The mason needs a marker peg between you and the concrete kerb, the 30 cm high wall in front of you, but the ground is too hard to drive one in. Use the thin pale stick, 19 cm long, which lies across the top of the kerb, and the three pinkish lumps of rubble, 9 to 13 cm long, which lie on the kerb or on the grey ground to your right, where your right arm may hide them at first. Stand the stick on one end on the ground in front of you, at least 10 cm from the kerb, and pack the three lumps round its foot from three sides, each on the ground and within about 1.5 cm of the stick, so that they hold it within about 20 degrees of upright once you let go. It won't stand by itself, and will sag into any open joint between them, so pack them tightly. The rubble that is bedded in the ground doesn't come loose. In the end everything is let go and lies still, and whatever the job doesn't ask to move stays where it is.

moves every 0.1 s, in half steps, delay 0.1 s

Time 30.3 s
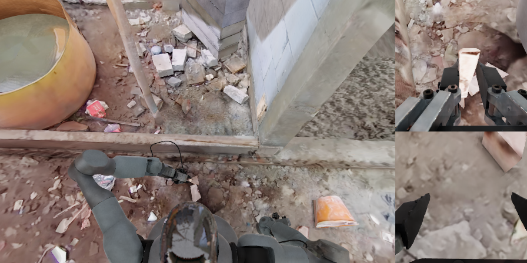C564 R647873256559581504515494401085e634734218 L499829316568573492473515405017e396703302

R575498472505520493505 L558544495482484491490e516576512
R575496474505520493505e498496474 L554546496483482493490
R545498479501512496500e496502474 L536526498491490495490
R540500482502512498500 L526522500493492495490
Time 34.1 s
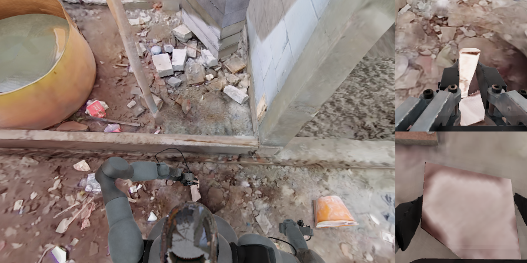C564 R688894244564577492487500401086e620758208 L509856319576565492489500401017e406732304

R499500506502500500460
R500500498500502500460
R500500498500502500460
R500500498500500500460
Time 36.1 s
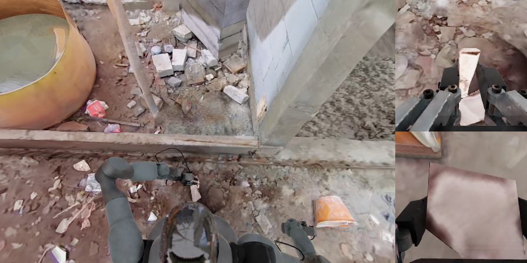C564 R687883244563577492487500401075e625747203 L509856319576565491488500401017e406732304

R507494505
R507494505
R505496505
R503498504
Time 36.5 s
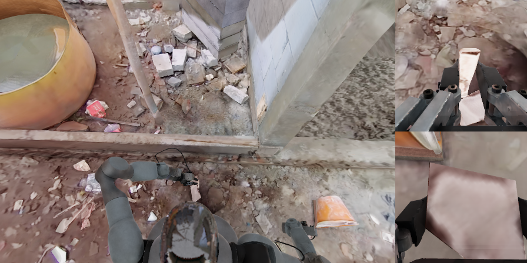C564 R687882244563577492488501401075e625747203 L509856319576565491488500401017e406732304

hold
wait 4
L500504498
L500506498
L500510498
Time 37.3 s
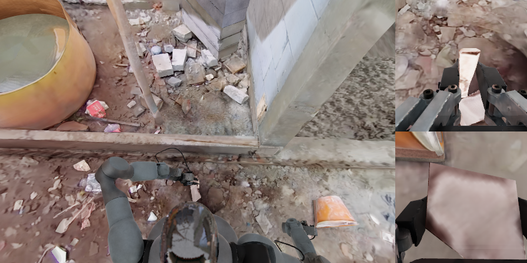C564 R688882245563577493488501401075e625747203 L509856319576565491488500401017e406732304

L500510498
L500510498
L500510500
L500510498
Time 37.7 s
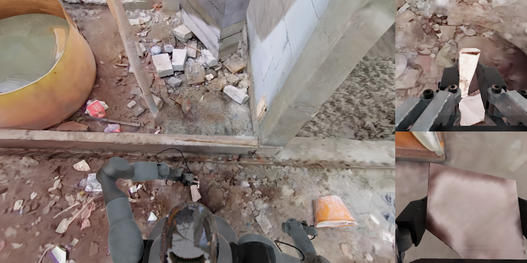C564 R688882245563577493488501401075e625748203 L509857319576565491488500401017e407733304

L500510498
L500510498
L500510498
L498510498
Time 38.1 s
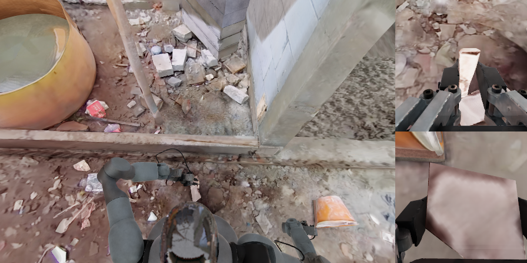C564 R688882245563577493488501401075e625748203 L509859319576565491488500401017e408734304

L500510498
L500510498
L500510498
L500510498
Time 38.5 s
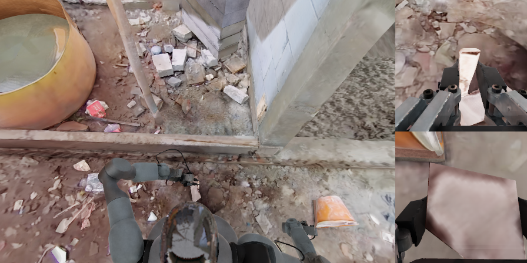C564 R688882245563577493488501401075e625748203 L509860319576565491488500401017e408735304

L500500500
L500500500
hold
hold
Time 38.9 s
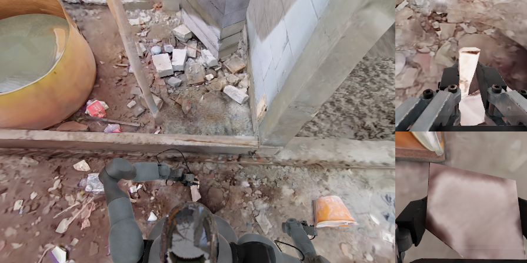C564 R688882245563577493488501401075e625747203 L509860319576565491488500401018e408735304

hold
R477496512500488500490
R453492523500476500490
R434494530500468500490
R428494533500466500490
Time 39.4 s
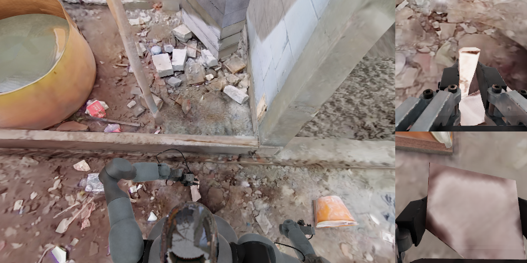C564 R681881248565576501501501400075e626745201 L509860319576565491488500401018e408735304

R428492533500466502490e499486480
R428492533500466502490e499488478
R428492531500470502490
R424494530500468502490
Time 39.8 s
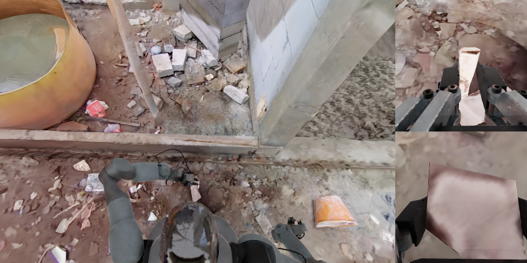C564 R667879255563576516525500403075e626742199 L509860319576565491488500401018e408735304

R428492533500466502490
R428492531500466502490e498492484
R428492531500468502490e495496481
R427494527500470502490
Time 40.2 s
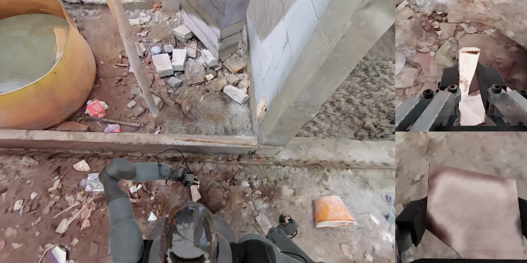C564 R654877262557576531548500412075e627740198 L509860319576565491488500401018e408735304

R428494529500468502490
R426492530500468502490
R426492532500468502490e499496492
R426492532500468502490e496498488
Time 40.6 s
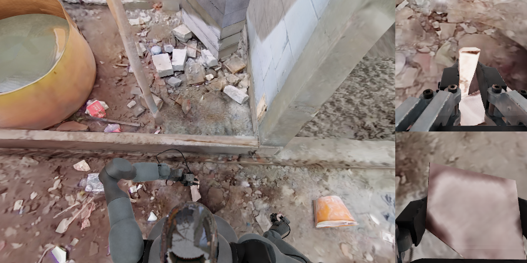C564 R640875268548576543567500426075e627739198 L509860319576565491488500401018e408735304

R428492529500468502490
R426492532500468502490
R424492532500468502490
R425490538501468504490
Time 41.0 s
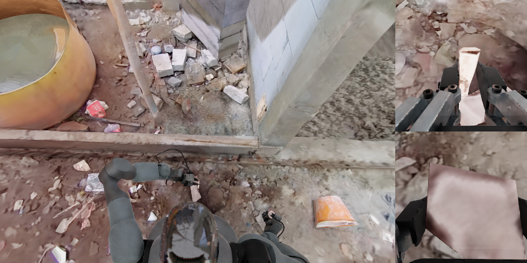C564 R629874273539576552580499441075e627738198 L509860319576565491488500401018e408735304

R425492536501466504490
R427492536500466502490e501500504
R426494534500468502490e498504502
R427492536502470502490
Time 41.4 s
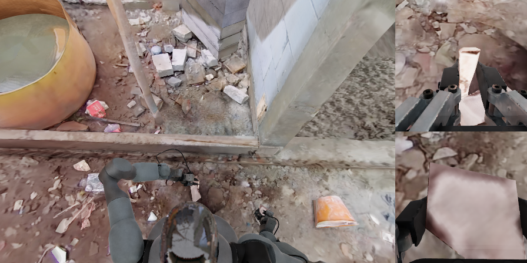C564 R614873280523577559593499464075e628738200 L509860319576565491488500401018e408735304

R423494536502468502490
R423496536501466504490
R425496536501466504490
R429496537500468502490
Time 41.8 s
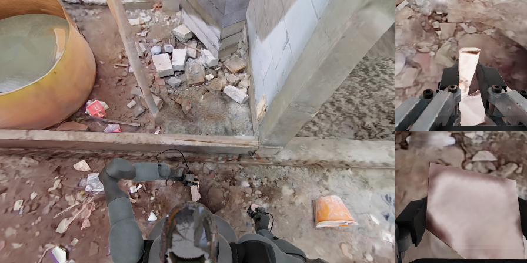C564 R600873287508577563599500488075e628739202 L509860319576565491488500401018e408735304

R425498538500468502490
R423498538502468502490
R423498536503468504490
R426502534501468504490
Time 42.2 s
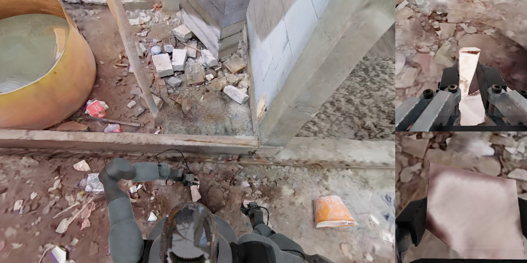C564 R587873292495577564600499509075e628742205 L509860319576565491488500401018e408735304

R427502536500468502490
R427502538500468502490
R425502536501468504490
R427504536503468504490e486534514
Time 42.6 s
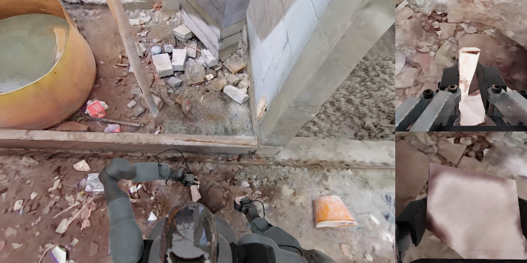C564 R574874298480578560595500532075e627746209 L509860319576565491488500401018e408735304

R427506536502468502490e482538517
R427506536500470502490
R427504540501470504490
R423504540501468504490
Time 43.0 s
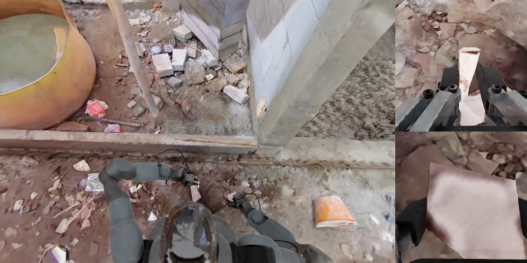C564 R558877305464578552583500556075e624754214 L509860319576565491488500401018e408735304

R425504538502468502490
R425504538502468502490
R425504536501468504490
R425504536501468504490
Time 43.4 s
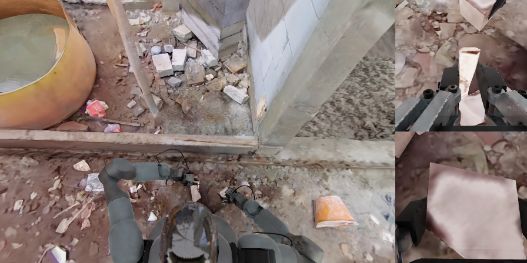C564 R545879310453578542567500574075e620761223 L509860319576565491488500401017e408735304

R425504538500468502490
R425504536500468502490
R449498526501482504490
R457498523501484504490
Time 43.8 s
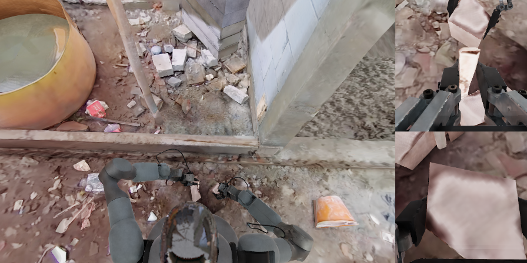C564 R533881317446577532551500586075e615767233 L509860319576565491488500401017e408735304

R454502517500480502490
R445496525501482504490
R459492521501488504490
R468496515501490504490
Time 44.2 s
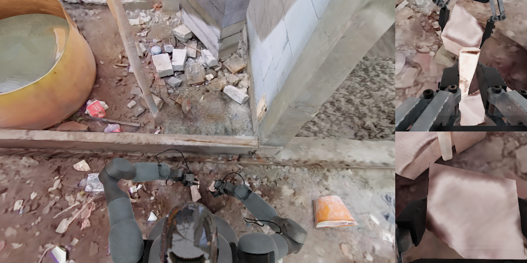C564 R527882319442578526541500591075e611770239 L509860319576565491488500401017e408735304

R469496509500490502490e482514515
R467494511501490504490
R470490513501492504490
R474492514500494502490
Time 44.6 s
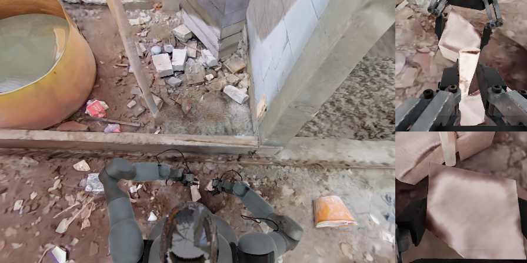C564 R524883320441578522535501594075e609772242 L509860319576565491488500401017e408735304

R473494510501494504490
R471494507501492504490
R475494506500492502490
R479490507
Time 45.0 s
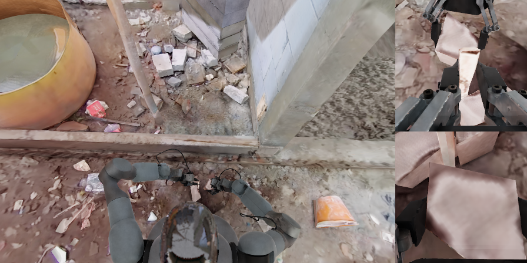C564 R522884321440578520532500595075e607772244 L509860319576565491488500401017e408735304

R483488507
R486490502
R486492502
R486492502
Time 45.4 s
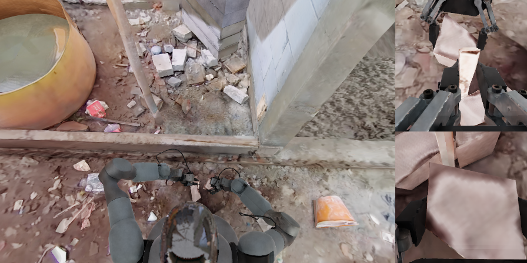C564 R521884322440578519531500595075e607773245 L509860319576565491488500401017e408735304

R490494500
R494496501
hold
hold
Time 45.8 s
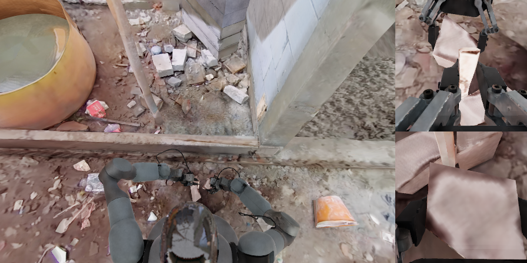C564 R520883322439577519530501595075e606773246 L509860319576565491488500401017e408735304

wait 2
R490516503 L498500500
R481530509 L496500503
R487526506 L496500503
R493522507 L494500503
R493520509 L493500505
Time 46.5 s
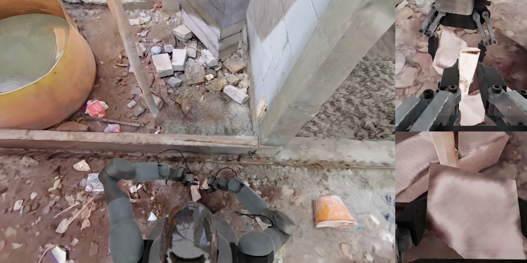C564 R516887323439577518530501595075e602775248 L509860319576565491488500401017e408735304

R491514507 L495500505
R490510503 L493500505
R493510505 L493500507
R494506503 L493500507
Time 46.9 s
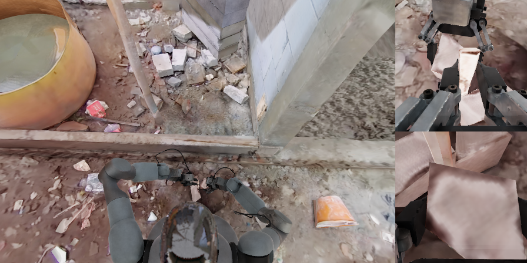C564 R514889324439577519530501595076e600777249 L508860320576565491488500401017e408735304

R492504503 L497500507
R486506502 L497500505
R484506502 L497500505
R488506502 L499500504
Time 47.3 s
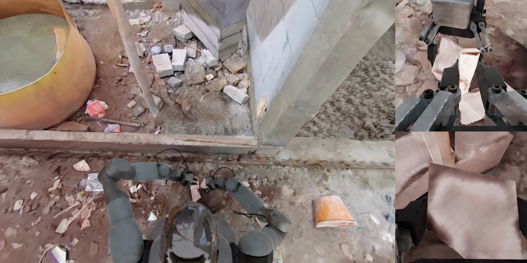C564 R513889324439577518530501595076e599777249 L508860320576565491488500401018e408735304

R490510502
R490508500
R500500500 L500500500
hold
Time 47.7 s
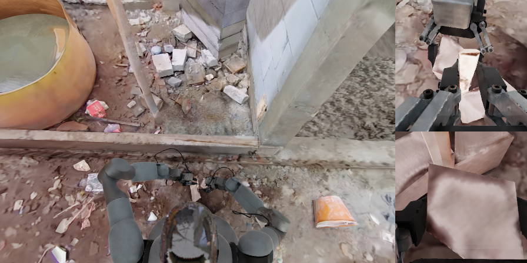C564 R513890324439577519530501595076e599777249 L507860320575565491488500401018e407735304

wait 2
L500498502
L500494502
R498500500 L502494502
R496500499 L503494504
R496502499 L504496501
R494502499 L504496501
R491502497 L504496501
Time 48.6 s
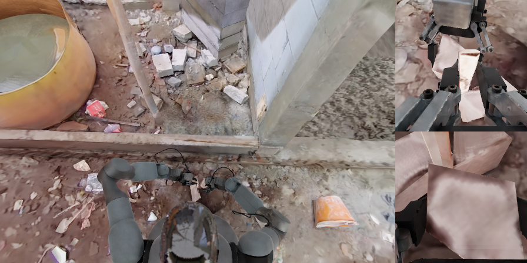C564 R512890325439577519530500595076e599778249 L507860320575565491488500401018e407735304

R491502497 L504496501
R491504497 L504496501
R491506497 L504496501
R491506497 L504498501
R500500500 L500500500
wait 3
R500502498
R499504496 L500502500
R499504494
R499506494
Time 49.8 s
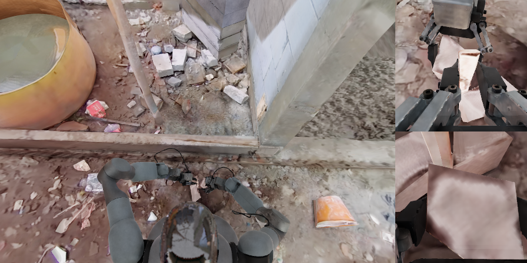C564 R512890325439577519530500595076e598778249 L507860320576565491488500401018e407735304

R499508494
R499510494
R500500500 L500500500
hold
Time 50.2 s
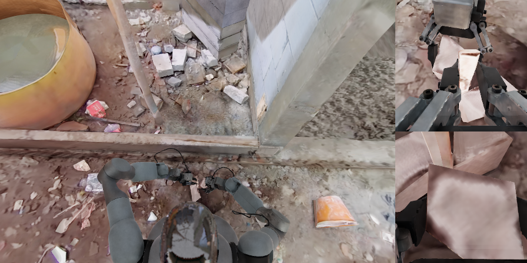C564 R512890325439577519530500595076e598778250 L507860320576565491488500401018e407735304

hold
hold
hold
R500500500500500502514
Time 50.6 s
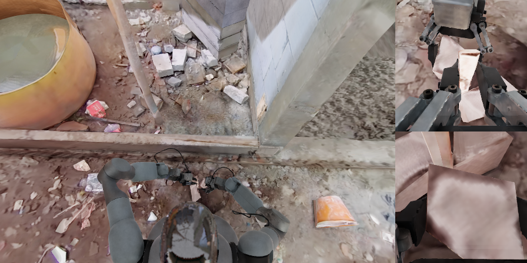C564 R512890325439577519530501595076e598778250 L507860320576565491488500401018e407735304

R500500500500500502514
R500502500500500500512
R508506499500500498506
R508506497
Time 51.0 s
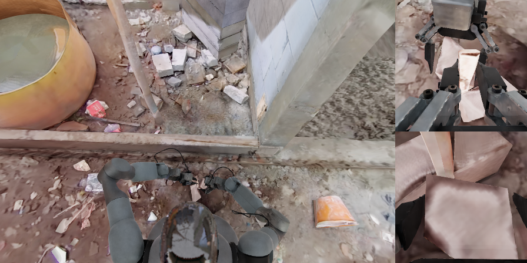C564 R511889325438576519530501595088e598778250 L507860321576565491488500401018e407735304

R508506497
R508506497
R506504497
R504502497
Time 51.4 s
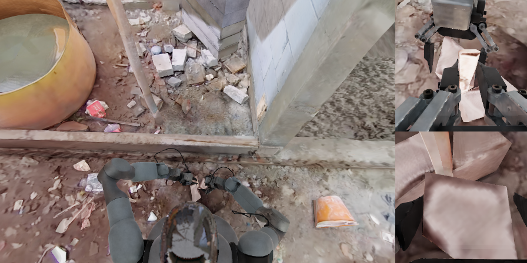C564 R512889325438576519530500595088e598778250 L507860321576565491488500401018e407735304

R502502498
hold
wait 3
L500500500500500500529
L500500500500500500529
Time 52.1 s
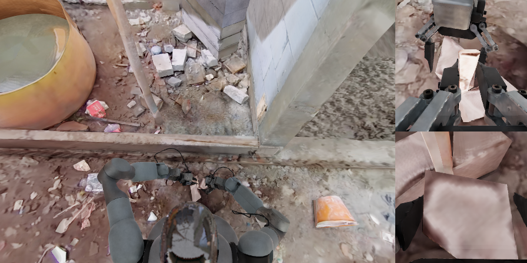C564 R512890325438576519530500595088e598778250 L507860321576565491488500401020e407735304

L500500500500500500525
L500500500500500500510
hold
hold
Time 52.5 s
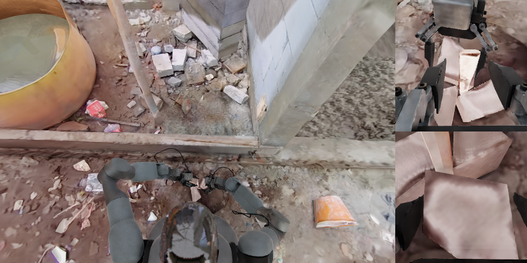C564 R512890325438576519530500595088e599777249 L507860321576565491488500401045e407734303

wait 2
R516482496 L482486503
R531462489 L464470503
R545448489 L453464507
R545444491 L456464503
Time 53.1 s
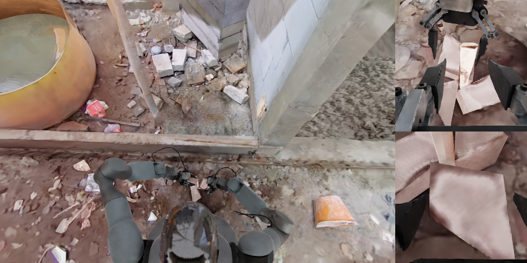C564 R517886323439577519530500595088e603775247 L502857321575565491489500401045e404732303

R538454494 L466470501
R542456494 L462470502
R549454490 L456468501e456480474
R538470496 L466480503e466490479
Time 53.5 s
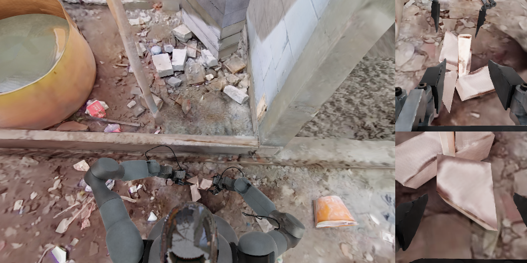C564 R526877322439577519530501595088e612768244 L494850322575565491488500401045e397726300

R534468497 L470478505
R537462492 L466472503
R540468498 L467478507
R534470499 L464478503
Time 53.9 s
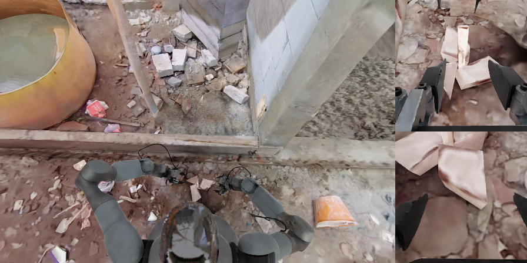C564 R534871321439577519530500595088e618762241 L486846323575565492489500401045e390722296

R535464493 L456470501
R530476497 L458476506
R508490501 L478486501
R494496499 L490490500e486500486
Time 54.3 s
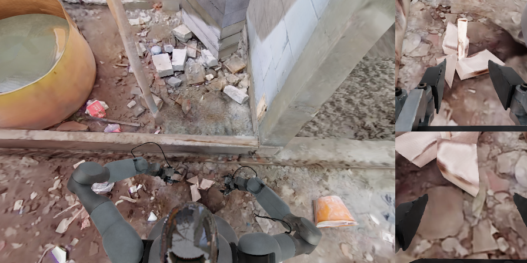C564 R541866320439577519530500595088e622758239 L479841323575565491489500401045e386718293

R494496499 L486492500e485502484
R494496499 L488492502
R496498501 L490492500
L490492503
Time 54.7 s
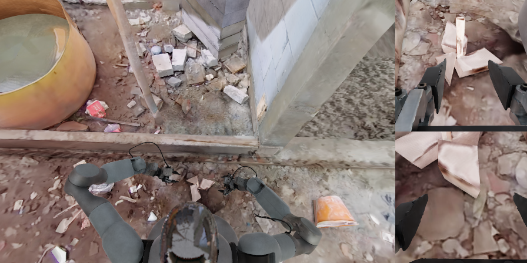C564 R540866320439577519530500595088e622758239 L476840323575565491489500401045e383718290

L494494503
hold
hold
hold
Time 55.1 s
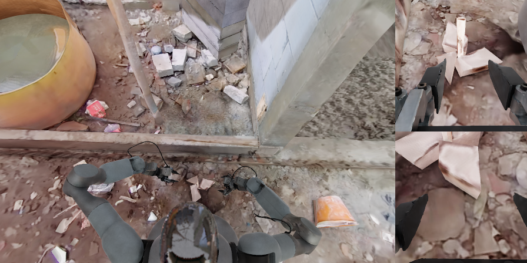C564 R540866320438576519530500595088e622758239 L476839323576565491489500401045e383717290

hold
hold
hold
hold
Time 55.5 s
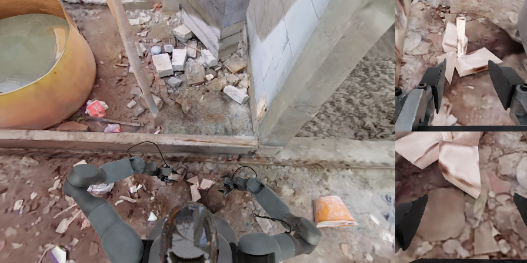C564 R540866320438576519530500595088e622758239 L475839323576565491488500401045e383717290

hold
hold
hold
hold
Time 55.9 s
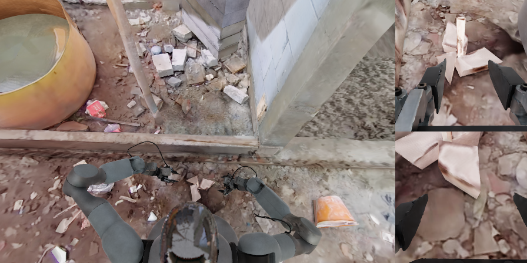C564 R540866320438576519530500595088e622758239 L475839323576565491488500401045e383717290

hold
hold
hold
hold
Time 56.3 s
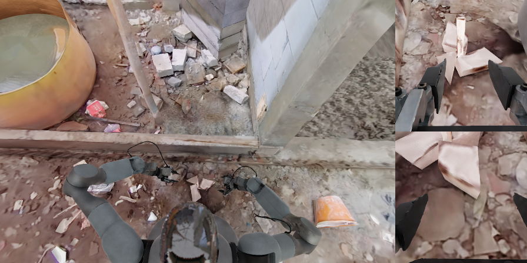C564 R540866320438576519530500595088e622758239 L475839323576565491488500401045e383717290

done
